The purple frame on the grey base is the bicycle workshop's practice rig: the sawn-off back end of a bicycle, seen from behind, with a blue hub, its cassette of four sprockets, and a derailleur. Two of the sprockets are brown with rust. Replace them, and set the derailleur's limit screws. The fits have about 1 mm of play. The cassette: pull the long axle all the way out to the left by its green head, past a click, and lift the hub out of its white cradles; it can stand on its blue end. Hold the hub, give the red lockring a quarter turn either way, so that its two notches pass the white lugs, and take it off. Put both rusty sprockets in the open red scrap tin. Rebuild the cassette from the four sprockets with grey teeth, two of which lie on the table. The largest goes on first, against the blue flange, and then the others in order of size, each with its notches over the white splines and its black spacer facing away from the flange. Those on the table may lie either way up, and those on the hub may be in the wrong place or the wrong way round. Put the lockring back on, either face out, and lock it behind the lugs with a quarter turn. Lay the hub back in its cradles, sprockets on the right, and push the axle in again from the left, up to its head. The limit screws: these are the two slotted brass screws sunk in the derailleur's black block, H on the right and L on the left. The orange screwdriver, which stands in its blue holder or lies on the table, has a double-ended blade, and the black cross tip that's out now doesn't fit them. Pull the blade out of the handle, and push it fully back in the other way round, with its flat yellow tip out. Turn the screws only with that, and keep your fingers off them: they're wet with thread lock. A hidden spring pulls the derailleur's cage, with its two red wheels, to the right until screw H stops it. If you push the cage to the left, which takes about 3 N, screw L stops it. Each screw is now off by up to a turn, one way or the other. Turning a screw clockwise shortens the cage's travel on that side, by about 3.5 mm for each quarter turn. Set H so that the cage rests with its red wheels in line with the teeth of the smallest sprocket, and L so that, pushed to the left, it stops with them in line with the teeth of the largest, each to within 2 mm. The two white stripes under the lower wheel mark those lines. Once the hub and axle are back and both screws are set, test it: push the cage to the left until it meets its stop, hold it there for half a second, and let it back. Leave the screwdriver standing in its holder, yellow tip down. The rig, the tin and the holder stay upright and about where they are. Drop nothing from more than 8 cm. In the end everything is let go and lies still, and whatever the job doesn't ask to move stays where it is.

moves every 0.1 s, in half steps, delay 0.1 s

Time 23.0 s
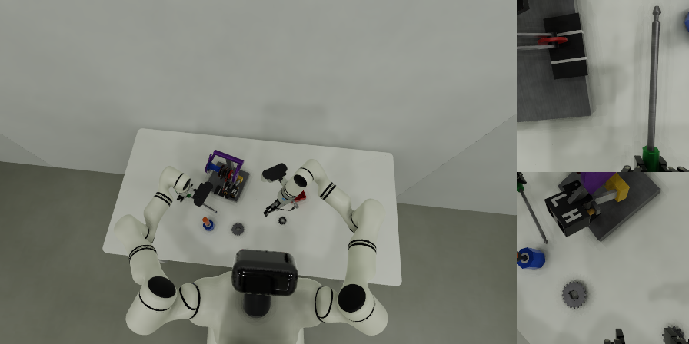C569 R524790317477597493585523547049e584714295 L431815341484598513452504413016e419726284

R610456460520528461500e543478489 L543542487490504503490
R578466469516518473500e524490493 L514534495
R551476481513512483500 L508522498
R524488493506506492500 L500510498
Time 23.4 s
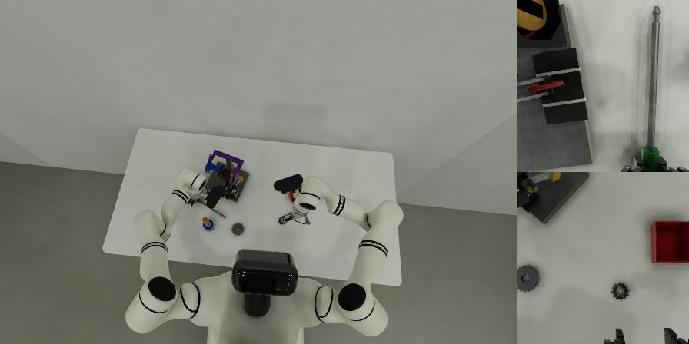C569 R539784311497600505594502534049e591710293 L436821340483598509450500413016e428728287

R510496497 L500504498
L498502498500500502514
L498502498500500502513
L500502498500500500510
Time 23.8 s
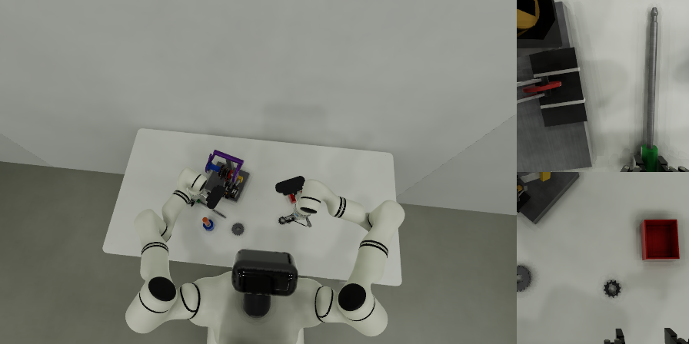C569 R541783311499600506594499533049e592709293 L436822340483598510450500413026e428728287

hold
hold
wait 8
L500480502
L502462502
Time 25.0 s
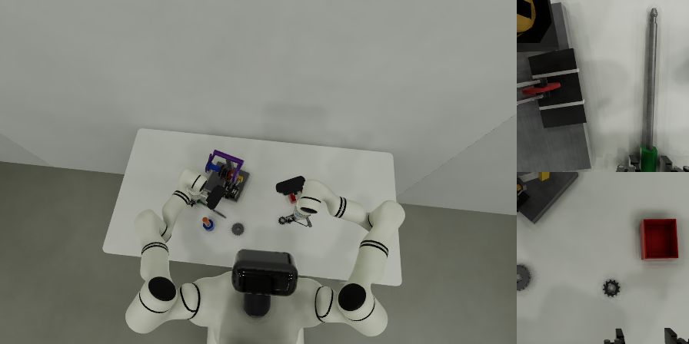C569 R542783310499600506594499533049e592709293 L436821340483598509450500413027e427727287

L512426507508496500500
L525398511514494499500
L537384518522492501515
L545380521526488500515
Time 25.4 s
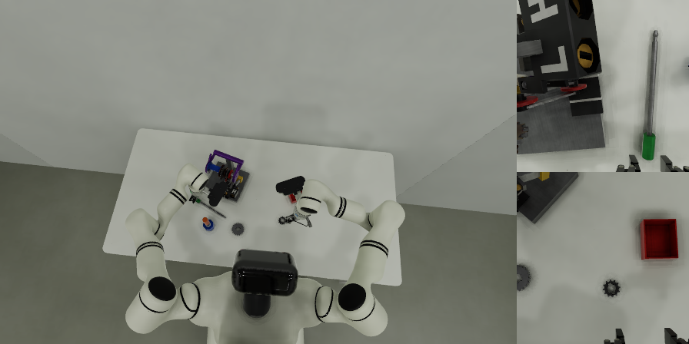C569 R542783310499600506594499533049e592709293 L442802341483597518455508411032e424724288

L558380537528490498510
L557382549528490500500
L555388557528490500500
L555396559526490499500
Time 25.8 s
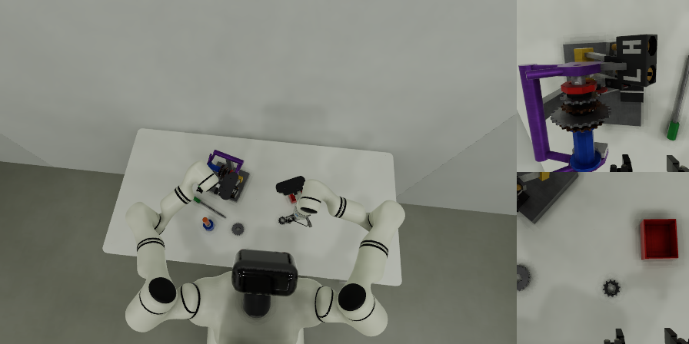C569 R542783310499600506594499533049e592709293 L453779350481592535463526411041e427718293

L543426544518494499500
L530450530512498499500
L515476513
L508490506
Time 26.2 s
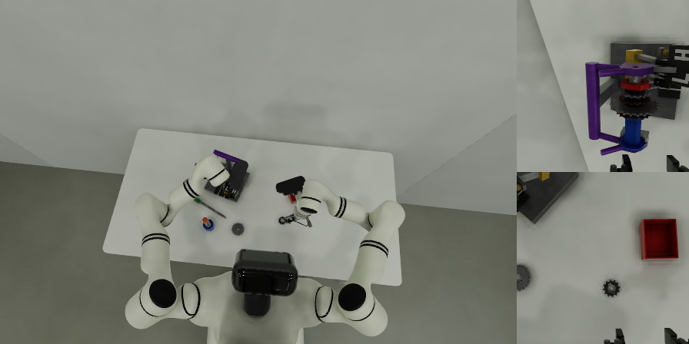C569 R542783310499600506594499533049e592709293 L459768357480588543465535413041e432714297

hold
hold
L502508500510498497500
L502516500518498493500
L498540494535502486500
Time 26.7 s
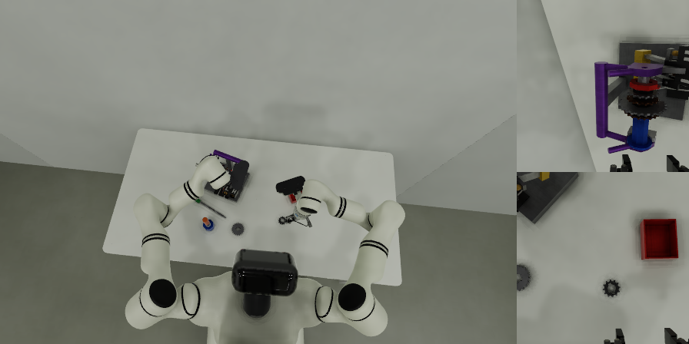C569 R542783310499600506594499533049e592709293 L459768357482585549467541415041e429718292

L494552496551500479500
L491568490553500477500
L492566496557500475500
L492560504543500481500
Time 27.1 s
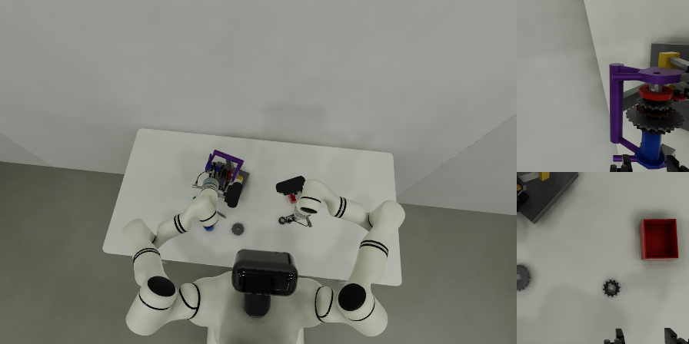C569 R542783310499600506594499533049e592709293 L459778359495560580476577441042e418734275

L489554515529498488500
L496538530516500493500
L500534534
L502516534
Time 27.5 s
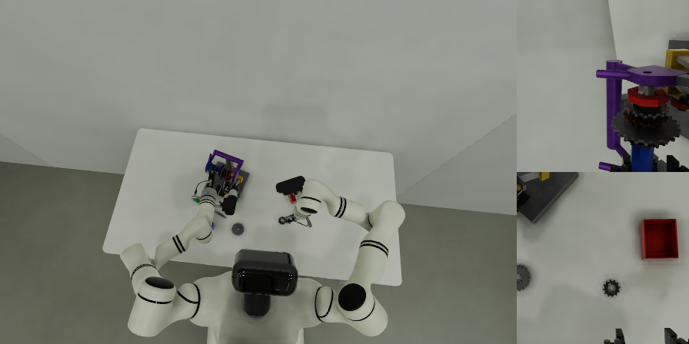C569 R542783310499600506594499533049e592709293 L457788364497550587481585451042e417741263

L505508524
L507504512
L504500504
L502498500502500500460
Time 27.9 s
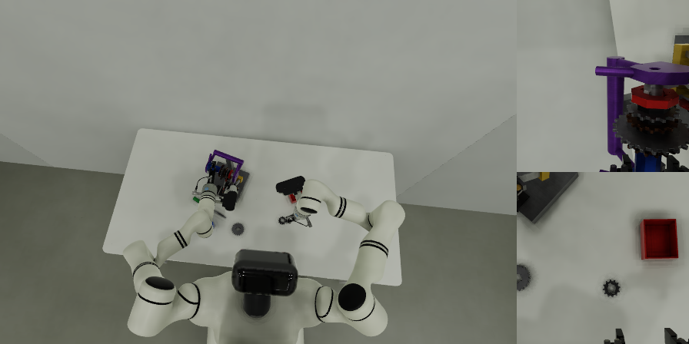C569 R542783310499600506594499533049e592709293 L458789366498549587480585451042e418741265

L502498500502500500460
L502502500500500498471
L502504498498500498476
L500504498500498500476
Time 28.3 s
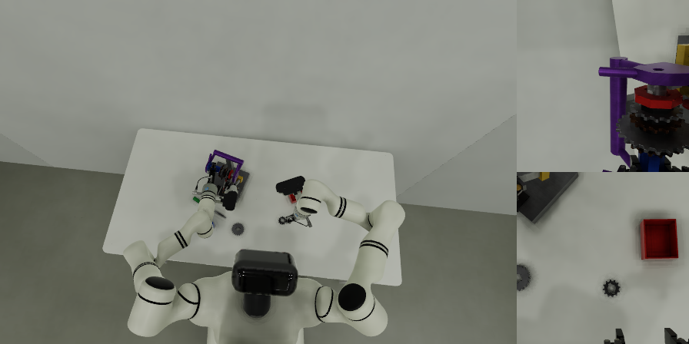C569 R542783310499600506594499533049e592709293 L458788367498548587481586452024e418741264

L500504498500500500476
hold
hold
hold
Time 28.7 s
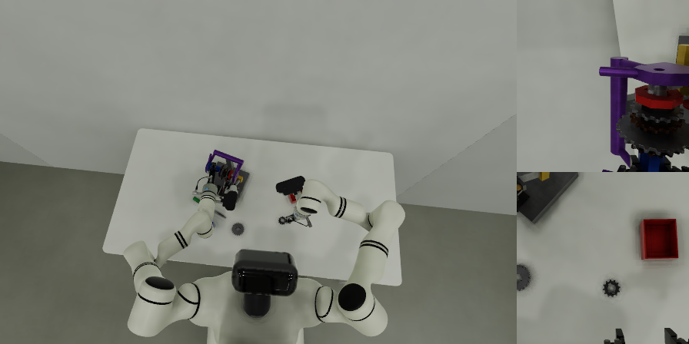C569 R542783310499600506594499533049e592709293 L458788367498548588481586452024e418741264

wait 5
L500496498
L500488498
L500472500
L500456502
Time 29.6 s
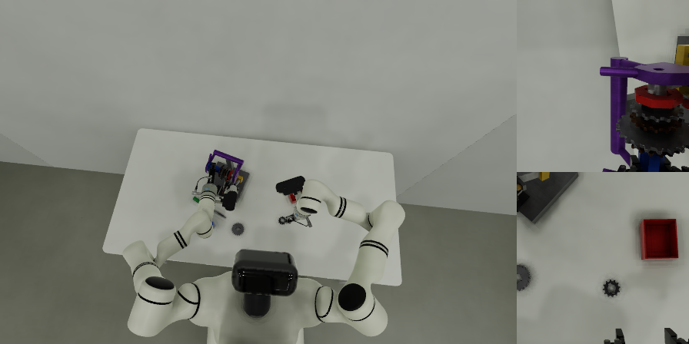C569 R542783310499600506594499533049e592709293 L458787366497550587481585451024e417740265

L502440506
L502434506
L508438492500498494490
L513444479497494490490
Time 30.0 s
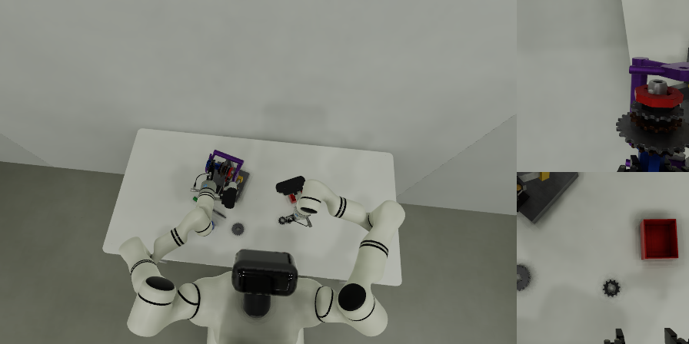C569 R542783310499600506594499533049e592709293 L459776365498551586483585450024e416739267

L531468446491490477490
L546490421484486467490
L556512399480484459490
L560516392477482455490e547546447
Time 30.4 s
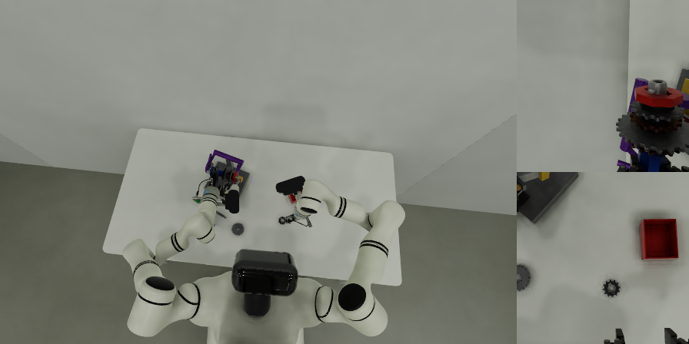C569 R542783310499600506594499533049e592709293 L467773350502560580505580440024e420743263

L562522390477482453490
L562522394477482451490
L565536408479488447490
L568550422483492443490e468504404
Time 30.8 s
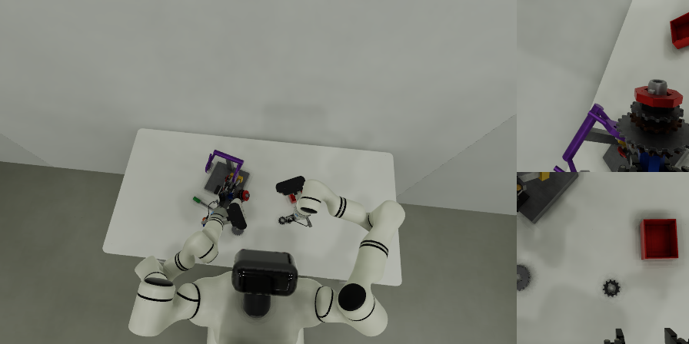C569 R542783310499600506594499533049e592709293 L481779328518569570537561430024e425748249

L568568436486498439490e442484391
L567580450490502436490
L565586452490502434490
L569584452492502432490
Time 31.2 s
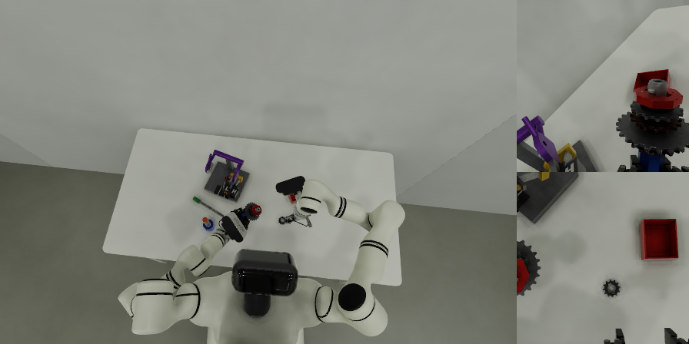C569 R542783310499600506594499533049e592709293 L498795316550559564559531425024e419747232

L568578456494502436490
L566576460495504440490
L549562477498504460490
L536546492503504476490
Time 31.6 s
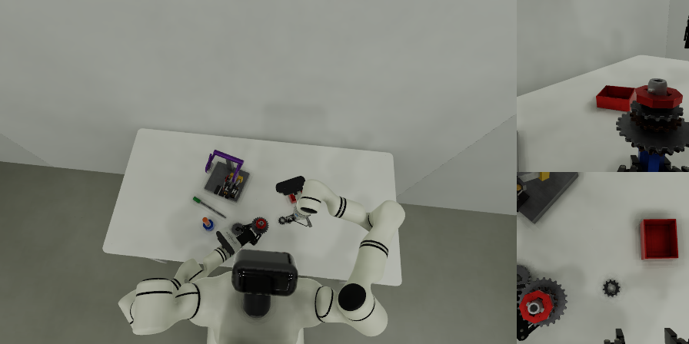C569 R542783310499600506594499533049e592709293 L509813308570539560564503424024e421748230

L524530499501502488490
L516522501
L510506505
L506504504e503502518
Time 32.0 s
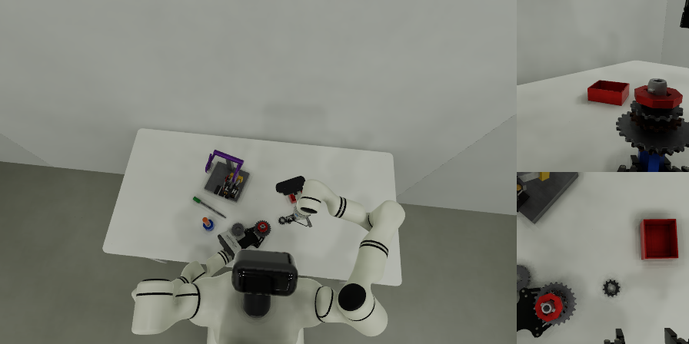C569 R542783310499600506594499533049e592709293 L512818307572535560564500423024e426750235

L502504502e499500514
hold
L498504498
L498504498
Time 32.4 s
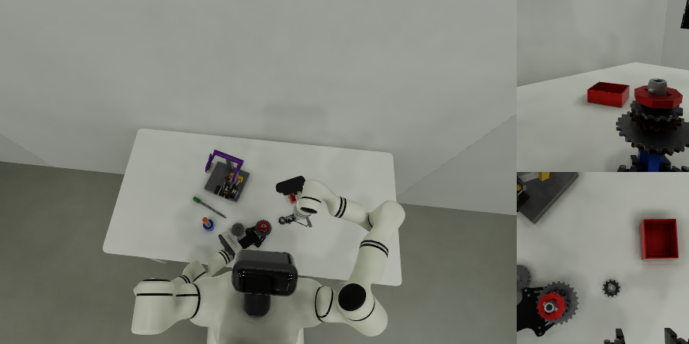C569 R542783310499600506594499533049e591709294 L512818308572534560564500423024e426750237

L498504498
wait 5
R486502495500496500500
R471506488498490498500
R440514471496480498500
R420518461494472498500
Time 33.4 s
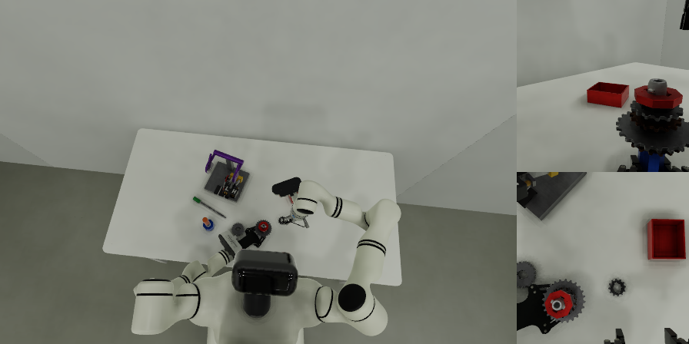C569 R536784308500600505592498539049e586710295 L512818308572534560564500423024e426750237

R407520455494468498500
R407518457494468498500
R430514468496476498500
R453510479496484500500
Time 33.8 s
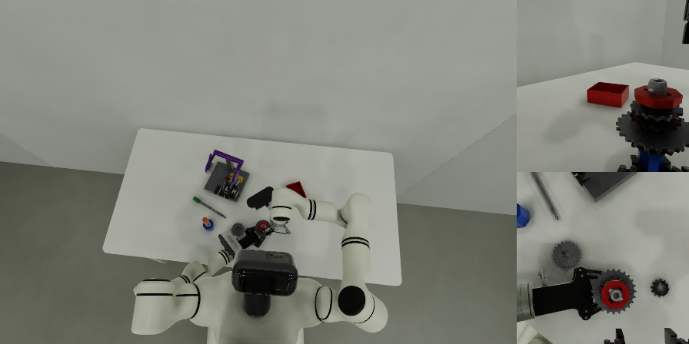C569 R519788300500600501582499557049e572712298 L512818308572534560564500423024e426750237

R479506489498492500500
R492502494
hold
hold
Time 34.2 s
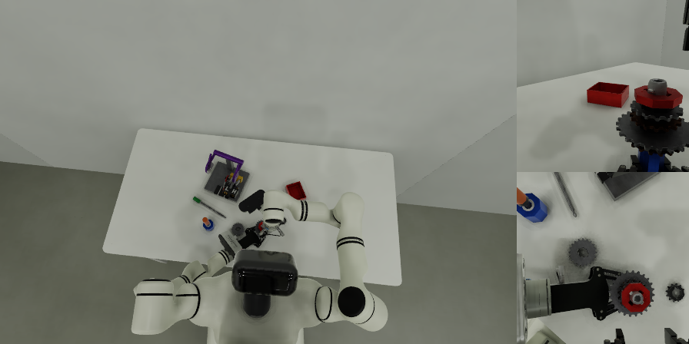C569 R516788299500600500580500560049e567712299 L512818308572534560564500423024e426750237

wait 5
R494506508
R489514515
R478526527
R472536536
R476536529
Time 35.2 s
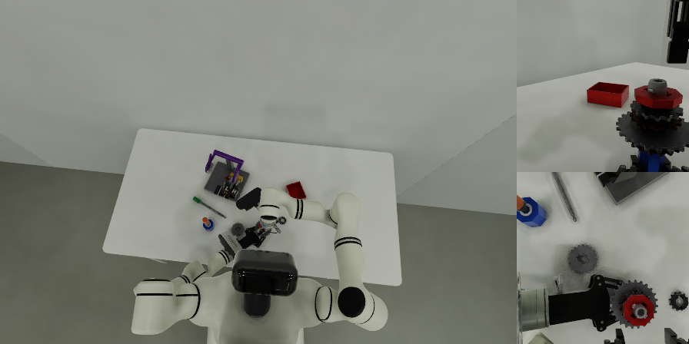C569 R513793304500600500580500560049e565713298 L512818308572534560564500423024e426750237

R483534519
R492524508
R498516502
R500508500
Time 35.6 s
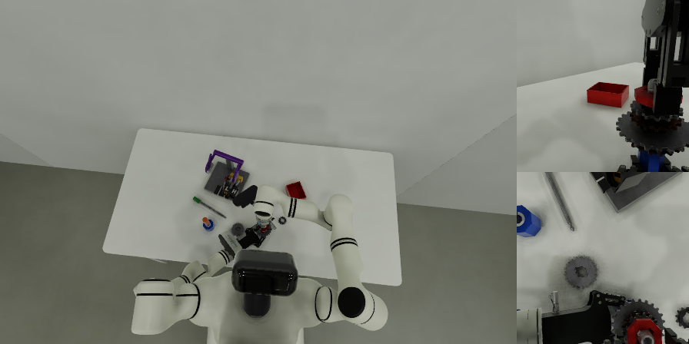C569 R511798306500600500580500560049e562715298 L512818308572534560564500423024e426750237

hold
R498500502500498500460
R498500502500498500460
R498500500500500500463
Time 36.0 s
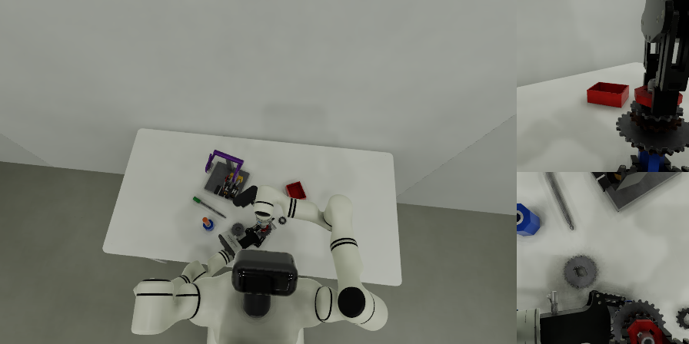C569 R511799306501600500580500560038e562716297 L512818308572534560564500423024e426750237

R498500500500500500463
R498500500500500500463
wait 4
R500500500500512502490
R500500500500526502490
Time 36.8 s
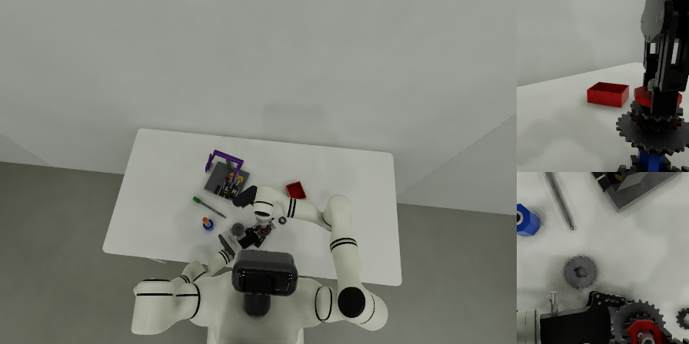C569 R511799306500600500582500557038e561716297 L512818308572534560564500423024e426750237

R500500500500552500490
R500500500500574500490
R500500500500584500490
R500500500500590500490
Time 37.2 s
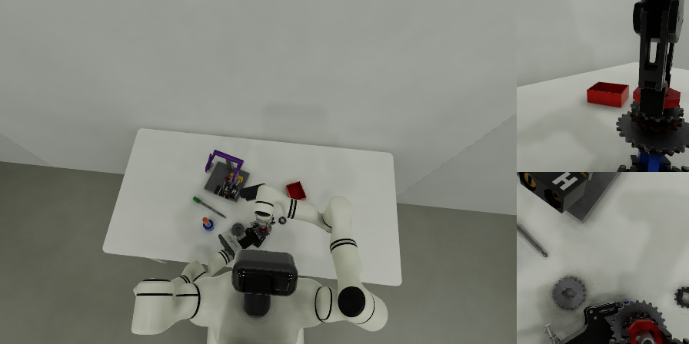C569 R511799306500600500600500510038e561718296 L512818308572535560564500423024e426750237

R500500500500590500490
R500500500500590500490
R500500500500586500490
R500500500500580502490
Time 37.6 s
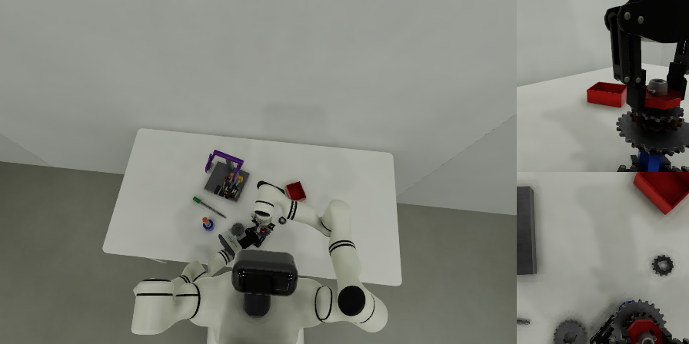C569 R511799306501600500584499445038e561722294 L512818308572535560564500423024e426750237

R500500500500558502490
R500500500500536500490
R500500500500518500490e500494504
Re502492506
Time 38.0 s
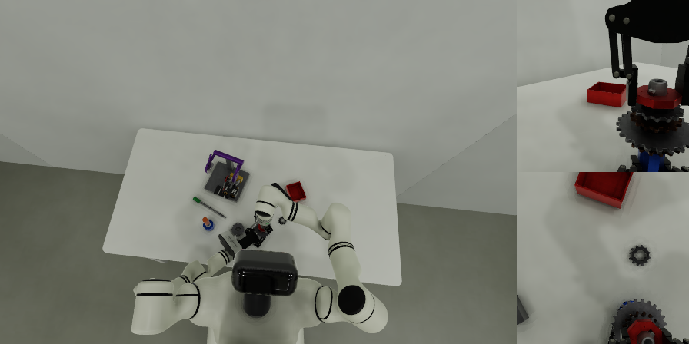C569 R511799306500600500563500422038e561724293 L512818308572535560564500423024e426750237

hold
hold
R500494502
R500488502
R500486502
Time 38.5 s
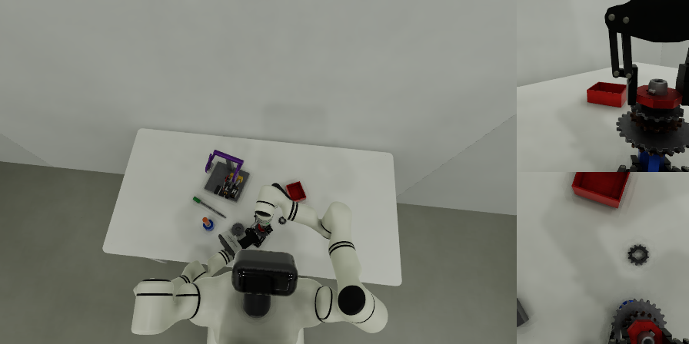C569 R511798306500600500563500422038e561723294 L512818308572535560564500423024e426750237

R500486502
R500484502
R500486502e505480512
R500492502e505482510
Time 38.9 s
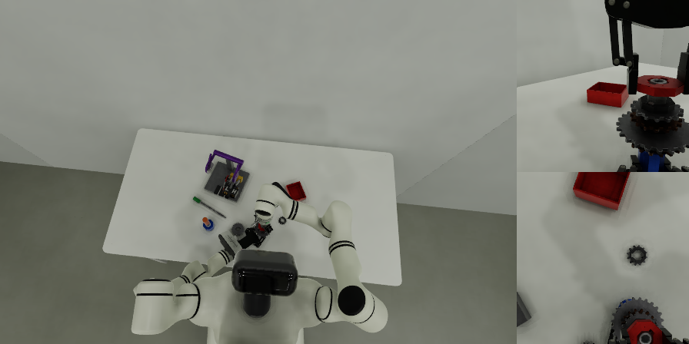C569 R511795306500600500563500422038e561721295 L512818308572535560564500423024e426750237

hold
hold
hold
R502492502 L498502500500500500520
R502482502 L498502500500500500520
